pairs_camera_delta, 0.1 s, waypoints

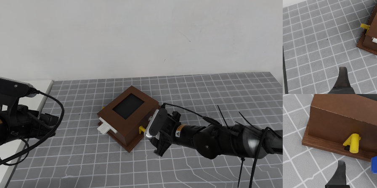R 46 125 538, -50 12 86, 49 -78 39, 58. L -245 61 398, 8 1 100, 96 26 -7, 45. Camera 597, -3 -66 -75

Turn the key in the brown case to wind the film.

R: position x=+11 y=-7 z=+28 rotation rx=+4.3 ry=+4.1 rz=+3.2 grip=+1 | L: position x=+0 y=+0 z=+0 rotation rx=-0.4 ry=+0.5 rz=+0.6 grip=+1
